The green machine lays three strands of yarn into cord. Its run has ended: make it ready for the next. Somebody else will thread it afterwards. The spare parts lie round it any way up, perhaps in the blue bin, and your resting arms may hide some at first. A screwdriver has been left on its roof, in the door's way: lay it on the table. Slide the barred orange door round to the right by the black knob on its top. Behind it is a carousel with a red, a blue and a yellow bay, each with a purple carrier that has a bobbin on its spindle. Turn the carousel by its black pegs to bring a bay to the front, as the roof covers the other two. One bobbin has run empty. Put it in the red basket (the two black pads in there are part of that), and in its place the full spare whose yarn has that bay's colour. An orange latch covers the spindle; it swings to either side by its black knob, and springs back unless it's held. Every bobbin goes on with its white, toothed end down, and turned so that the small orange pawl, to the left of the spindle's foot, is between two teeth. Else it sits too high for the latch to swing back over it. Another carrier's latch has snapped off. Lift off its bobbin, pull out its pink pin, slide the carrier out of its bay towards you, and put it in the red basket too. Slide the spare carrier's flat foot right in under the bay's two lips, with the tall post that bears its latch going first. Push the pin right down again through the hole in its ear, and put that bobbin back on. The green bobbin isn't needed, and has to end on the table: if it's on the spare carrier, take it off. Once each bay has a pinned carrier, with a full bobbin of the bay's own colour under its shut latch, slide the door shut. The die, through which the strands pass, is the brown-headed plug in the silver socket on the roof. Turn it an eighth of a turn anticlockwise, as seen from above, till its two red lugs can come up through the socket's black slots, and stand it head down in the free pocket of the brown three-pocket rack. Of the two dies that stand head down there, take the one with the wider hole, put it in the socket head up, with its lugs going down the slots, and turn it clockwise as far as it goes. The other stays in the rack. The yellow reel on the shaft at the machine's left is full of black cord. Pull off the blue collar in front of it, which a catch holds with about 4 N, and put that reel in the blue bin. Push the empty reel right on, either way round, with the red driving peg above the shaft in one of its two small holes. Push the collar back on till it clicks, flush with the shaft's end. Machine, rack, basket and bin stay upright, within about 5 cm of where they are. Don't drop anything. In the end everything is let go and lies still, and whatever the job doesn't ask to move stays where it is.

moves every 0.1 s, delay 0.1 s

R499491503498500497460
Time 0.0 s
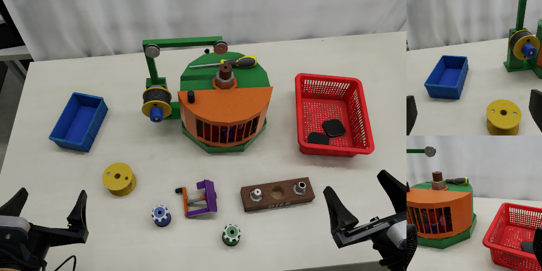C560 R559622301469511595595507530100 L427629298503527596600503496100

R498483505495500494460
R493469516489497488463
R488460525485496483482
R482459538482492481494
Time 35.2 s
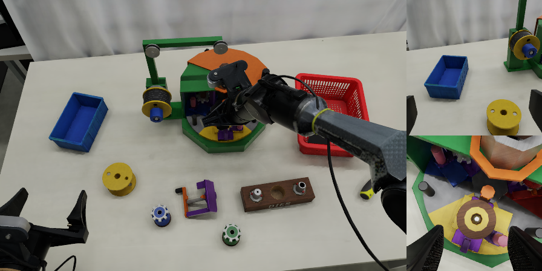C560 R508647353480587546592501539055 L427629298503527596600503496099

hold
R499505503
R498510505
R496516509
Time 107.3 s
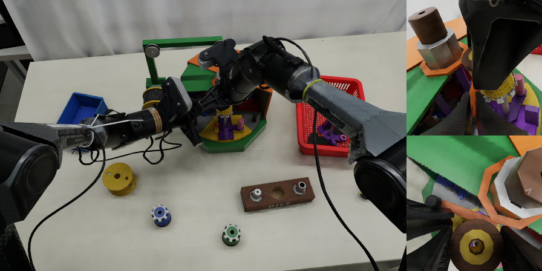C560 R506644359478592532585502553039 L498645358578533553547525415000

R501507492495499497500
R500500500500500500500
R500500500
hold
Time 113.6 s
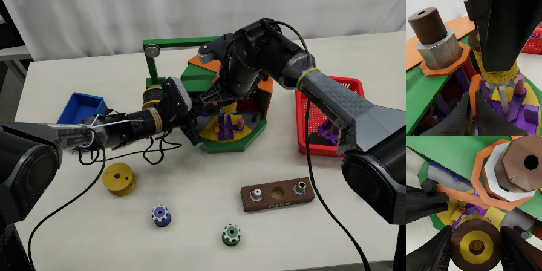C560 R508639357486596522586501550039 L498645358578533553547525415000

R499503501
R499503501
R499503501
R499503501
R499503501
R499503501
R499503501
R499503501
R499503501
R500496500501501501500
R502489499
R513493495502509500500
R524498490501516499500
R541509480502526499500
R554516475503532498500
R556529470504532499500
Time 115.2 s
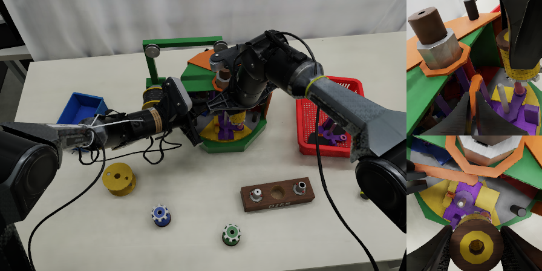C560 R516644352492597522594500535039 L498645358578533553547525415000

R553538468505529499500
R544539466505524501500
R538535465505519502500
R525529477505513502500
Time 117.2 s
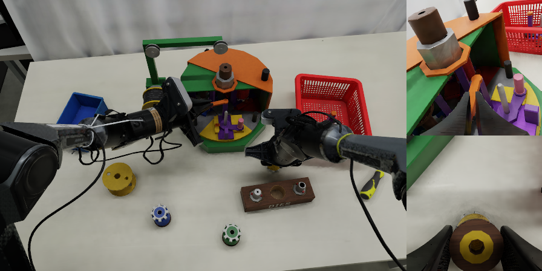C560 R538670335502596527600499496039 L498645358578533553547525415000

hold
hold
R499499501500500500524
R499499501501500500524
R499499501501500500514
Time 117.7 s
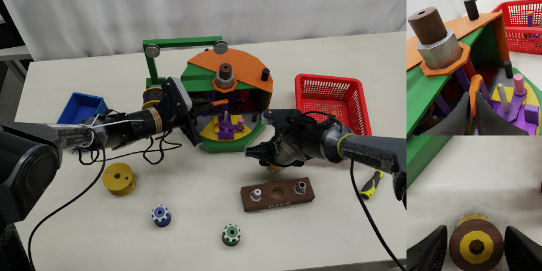C560 R538670335502596527600499496055 L498645358578533553547525415000

R499499501
R498499501
R498499501
R498499501
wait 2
R500491498502500499500
R502483495504500499500
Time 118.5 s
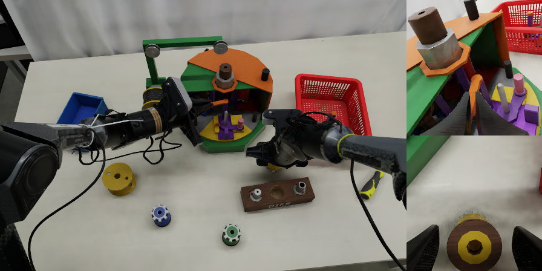C560 R538670335502596528600499495062 L498645358578533553547525415000

R503479491511500498500
R505480488517499497500
R501486489517498499500
R495490493514496502500
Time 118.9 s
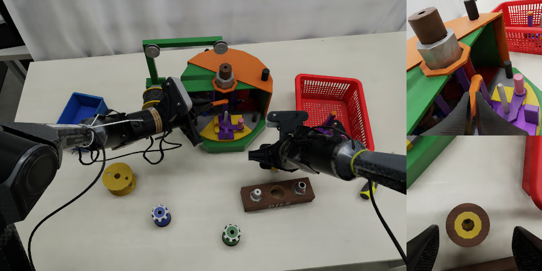C560 R540663332505592540600496495062 L498645358578533553547525415000

R493495497508496503500
R495499498504498503500
R497501499
R498501499
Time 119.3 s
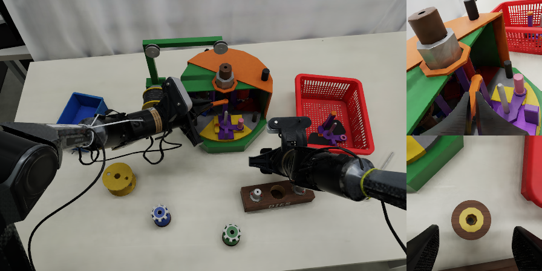C560 R539661331503587549600498498062 L498645358578533553547525415000

R498501499
R498501499
R498501499
hold
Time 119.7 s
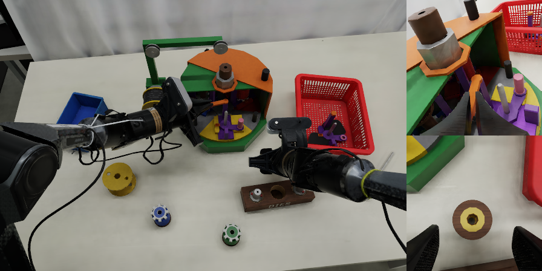C560 R539661331502587549600499498062 L498645358578533553547525415000

hold
hold
R500506503
R500511506
R499518509
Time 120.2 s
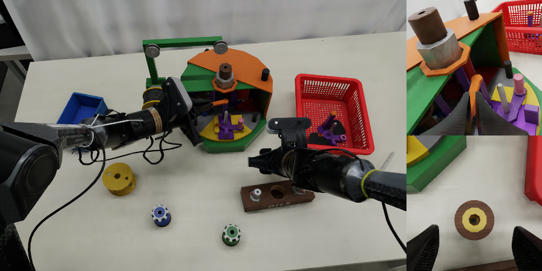C560 R538661331501587550600500499062 L498645358578533553547525415000

R501525511500499500500
R503523511
R503520510
R503514506
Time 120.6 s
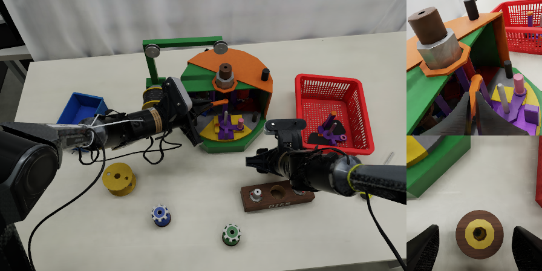C560 R537667334499586551600502500062 L498645358578533553547525415000

R503509503
R503505502
R503504501
R503504501
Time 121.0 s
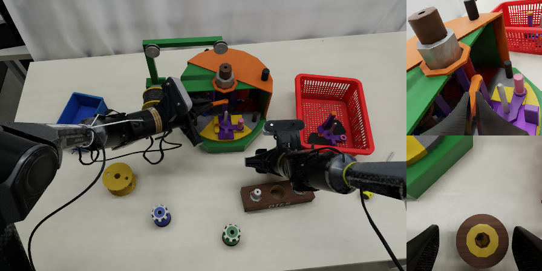C560 R537669335498586550600502501062 L498645358578533553547525415000

R503504501
R502503501
R501502501
hold
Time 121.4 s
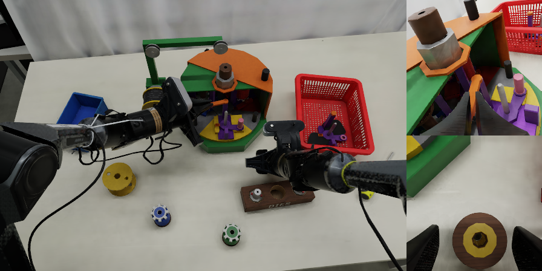C560 R538670335499587549600501500062 L498645358578533553547525415000

hold
R500499502
hold
hold
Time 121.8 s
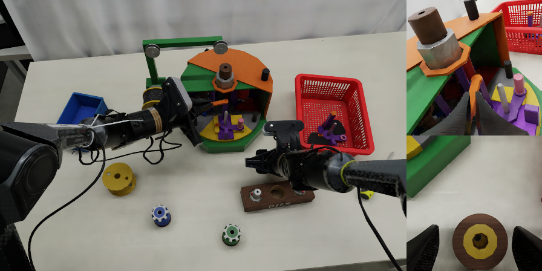C560 R537670335499587550600501500062 L498645358578533553547525415000

hold
hold
R501500500500501499470
R501500500500501499470
R501500500500500499484
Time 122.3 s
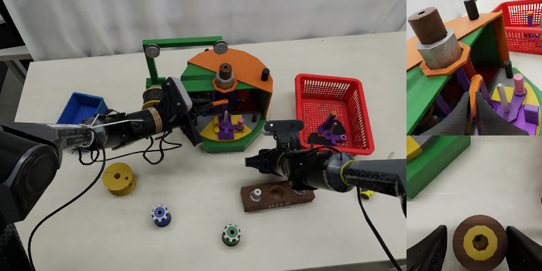C560 R537670335499587550600501500044 L498645358578533553547525415000

R500500499500500500494
R500500499500500500494
R500500499500500500494
R500500499500500500504
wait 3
R500495499
R501491499
R499477504
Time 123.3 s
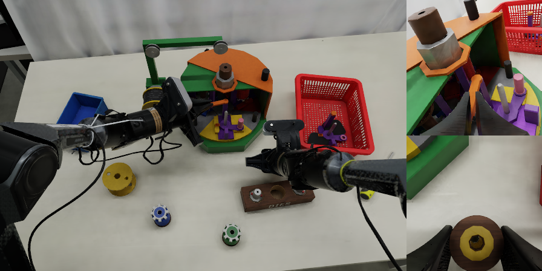C560 R538670335500587550600500500039 L498645358578533553547525415000

R496463511501499499500
R487450527502495497500
R481444539502492495500
R472443540500487496500
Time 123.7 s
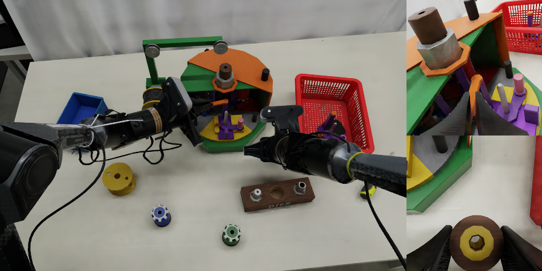C560 R535659340502586550600497502039 L498645358578533553547525415000

R466445536497483498500
R456455529495476500500
R449462525494470503500
R448469521496469505500
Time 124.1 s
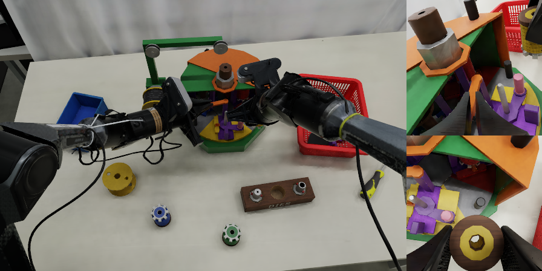C560 R523642352494588547597495522039 L498645358578533553547525415000

R452474518499470506500
R466490513501478505500
R478504509501485504500
R489513507501493503500
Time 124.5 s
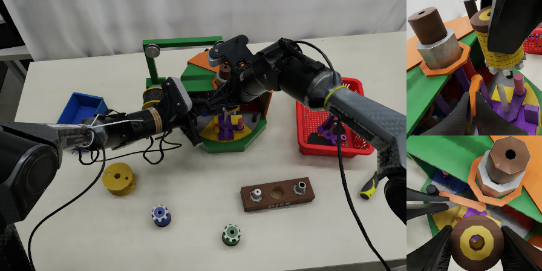C560 R509636356477589539586500551039 L498645358578533553547525415000

R494513508503498503500
R497507508504500503500
R498501507503500502500
R498497506503500502500
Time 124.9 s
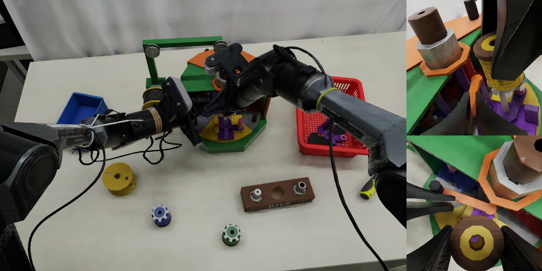C560 R507641356475589537584501554039 L498645358578533553547525415000

R498496506503500502500
R498496506503500502500
R498496506503500502500
R499496505503500502500
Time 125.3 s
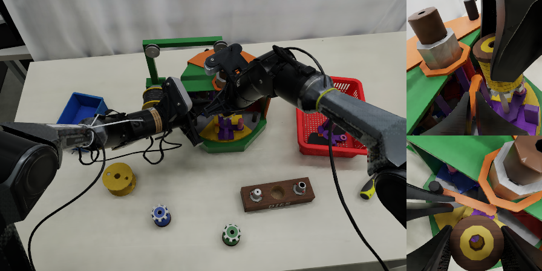C560 R507641357474589538584501555039 L498645358578533553547525415000

R500497504
R500498502
hold
hold
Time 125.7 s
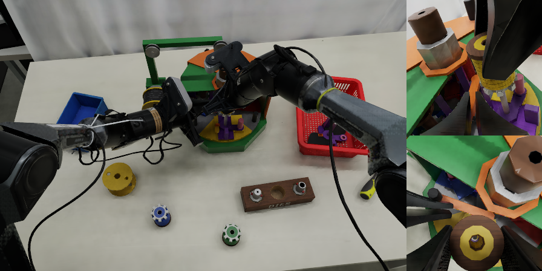C560 R507641358473588540584501555039 L498645358578533553547525415000

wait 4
R500502500
R500504500
R500506500
R500508500
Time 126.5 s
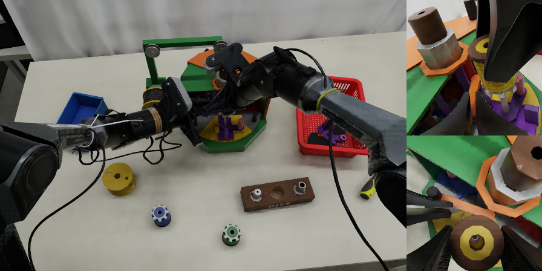C560 R507642358473588540584501555039 L498645358578533553547525415000

R500509500
R500509500
R500507500
R500505501
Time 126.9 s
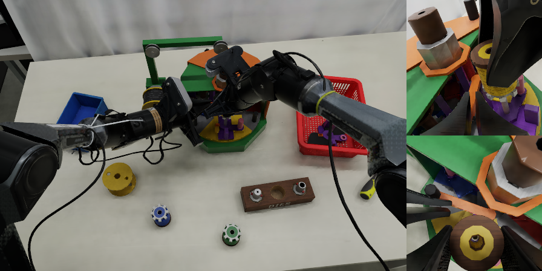C560 R507643357472587540584501554039 L498645358578533553547525415000

R500505500
R500504500
R500505500
R500504500
R500504500
R500503500
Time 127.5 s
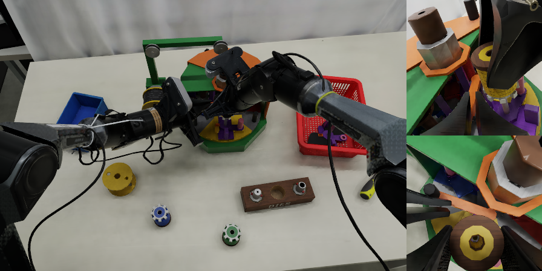C560 R507644358473587540584501555039 L498645358578533553547525415000

hold
hold
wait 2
R501503499
R501507499
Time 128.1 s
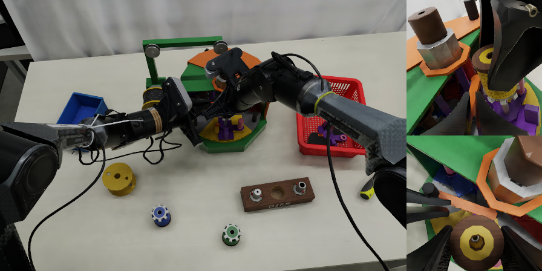C560 R507644358473588540584501555039 L498645358578533553547525415000

R501512499
R500516499
R500519499
R500519499
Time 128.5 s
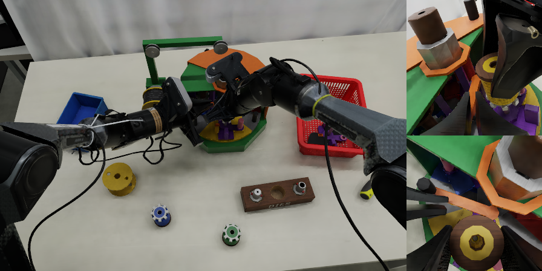C560 R507648357473587540584501554039 L498645358578533553547525415000

R500518499
R500516499
R499514499
R499513499
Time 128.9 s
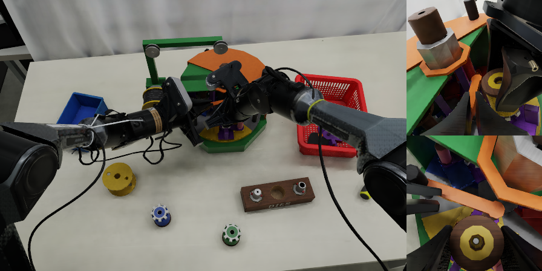C560 R507654357473587540584501554039 L498645358578533553547525415000

R499508499
R499504499
R500502499
R500502499
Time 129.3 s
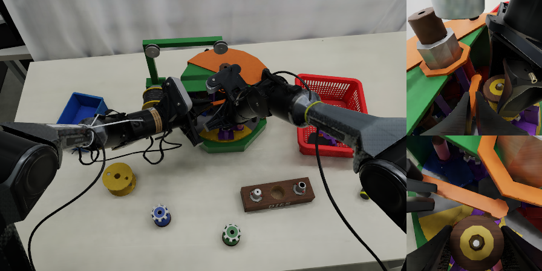C560 R507656358473587540584501554039 L498645358578533553547525415000

R500502499
R500502499
R500502499
R500502499
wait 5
R500501499499500500515
R500501499499500500515
R500500499499500500509
R499497500
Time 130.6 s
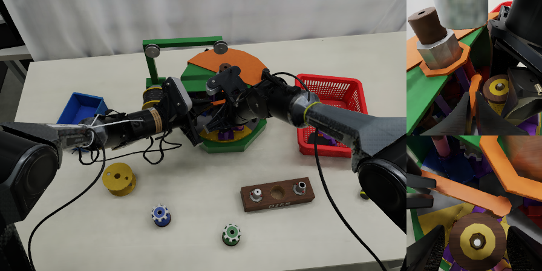C560 R507657357473588539584502555053 L498645358578533553547525415000

R499497501
R500497500
R500497500
R500497501
R500497501
R499497501
R501491498
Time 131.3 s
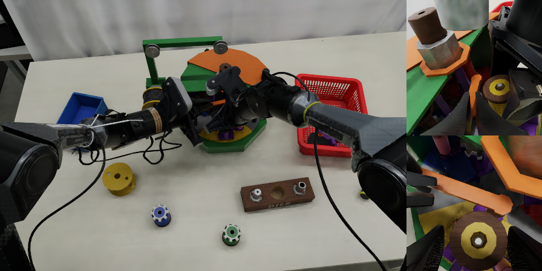C560 R507657357473588539584502555053 L498645358578533553547525415000

R503486495
R505472483501501500500 L501501497499496500500
R506461473500502500500 L503501493498492501500
R506456459500505500500 L504502490498489501500
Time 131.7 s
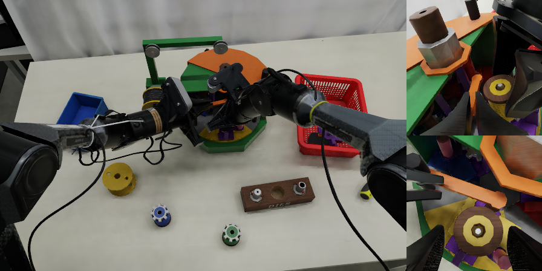C560 R508651355473588539584502554053 L498645358577533554549524416000

R505457450499506499500 L505502488498487501500
R516467459499508499500 L508501487499486500500
R526476472500509498500 L509500487499486500500
R543492495500509498500 L513500487500486500500
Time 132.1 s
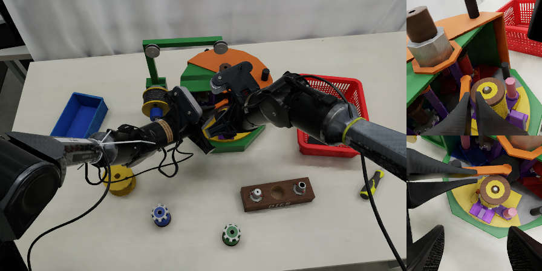C560 R510637341474588540588504548054 L501645354569534563559523423000

R555502511500508498500 L515500487500486500500
R561509521500507498500 L517500489499485500500
R559510523501506500500 L518500492499485500500
R543506518503505501500 L518499496499485500500
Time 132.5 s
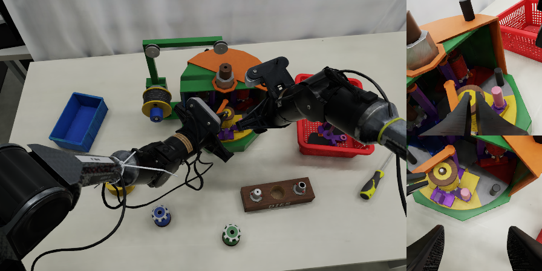C560 R528637345481589541592502539054 L507645350558535573570523433000

R530503512503503501500 L519498499500484500500
R505498507505500503500 L516500498499486501500
R488494504506498506500 L513500497499487501500
R462485503512495513500 L500493487498493499500
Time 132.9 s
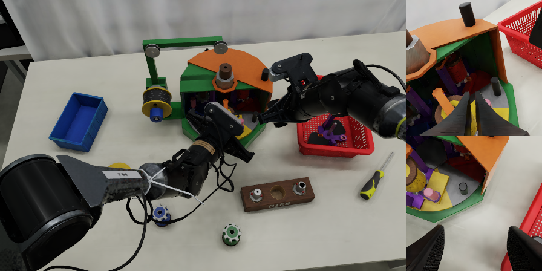C560 R536639349481588544593503536054 L513645349545535582581523446000

R442477503517493518500 L490485477497498498500
R427466503523494524500 L473468470490505495500
R422458503527497528500 L461455467483511492500
R426460509528505527500 L445462463478510495500
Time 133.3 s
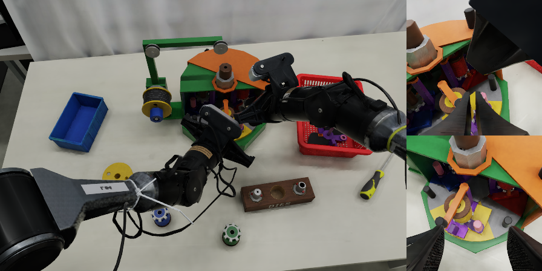C560 R517632349460573555588515544054 L509637342546539580582516445000

R431465515529512526500 L434473460478507500500
R446492522524521517500 L431490457480503506500
R461521525518527507500 L431501458482499509500
R475551523512529496500 L446507468487497509500
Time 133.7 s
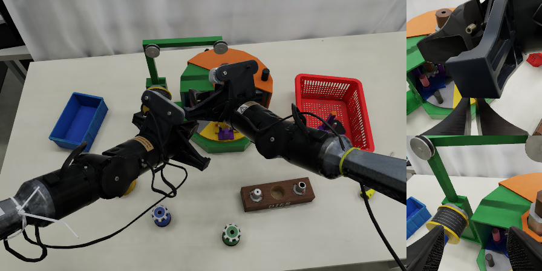C560 R491626353454540580589528537054 L485625327552556565579498439000

R483567518509529489500 L459509478491496508500
R493573506506527484500 L477507489496497506500
R501572496505525482500 L489505495498499503500
R507553492504519485500 L496503498
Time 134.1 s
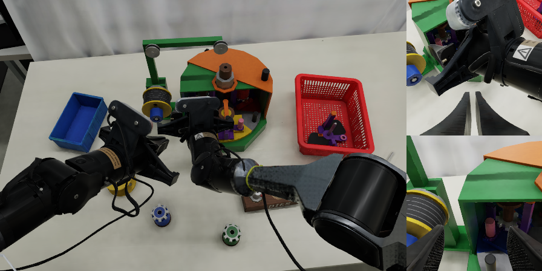C560 R486647357482538591598514514054 L476627322546563563581499442000

R508536491504514488500 L498503499
R506516495503508493500 L498503498
R505504499503504496500 L498502498
R503499500502502498500 L499502499
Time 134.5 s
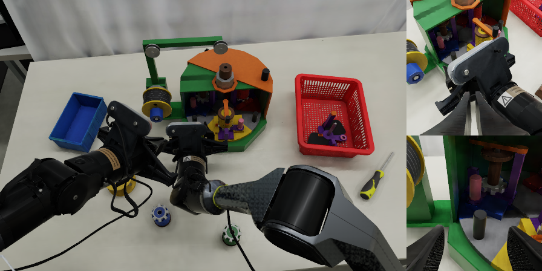C560 R487660354499537593600502500054 L475627322545564563582499442000

R502498500
R502499500
R502499500
hold
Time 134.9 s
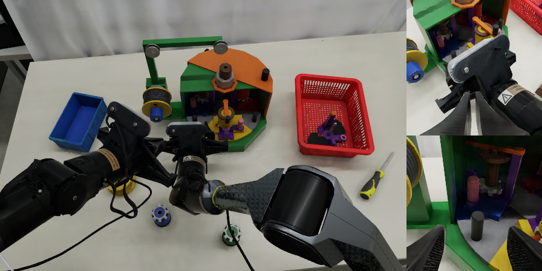C560 R487660354500536593600502499054 L475627322545564562581500442000

hold
hold
hold
hold
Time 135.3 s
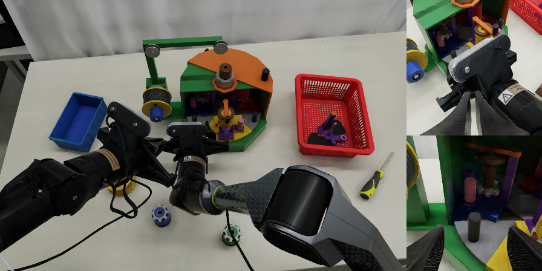C560 R488660354501535594600501498054 L475627322545564562581500442000

R500500500500499500473
R500500500500499500473
R500500500500499500486
hold
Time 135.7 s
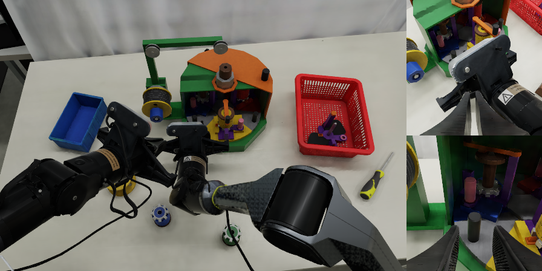C560 R488660354501535594600501499027 L475627322545564562581500442000

hold
hold
hold
R499502507
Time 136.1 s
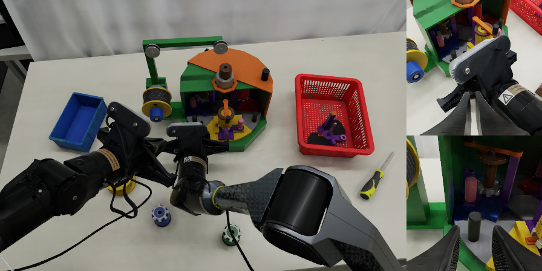C560 R488660354501535594600500499027 L475627322545564562581500442000

R499504514
R499506520
R500507523501500500500
R500506517
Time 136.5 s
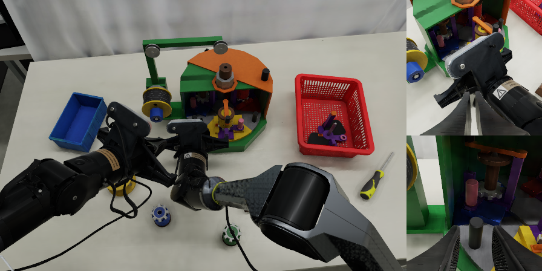C560 R488661358500535594600500499027 L475627322545564562581500442000

R499503509
R499501505
R498500503
R498501503
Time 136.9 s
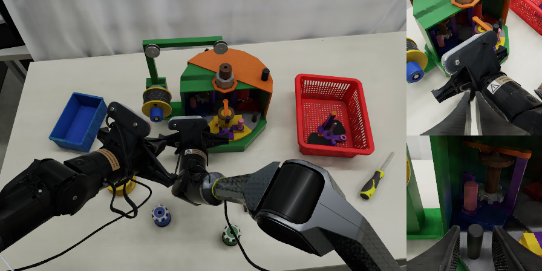C560 R488662360501534594600500500027 L475627322545564562581500442000

R499501503
R500501503
hold
hold
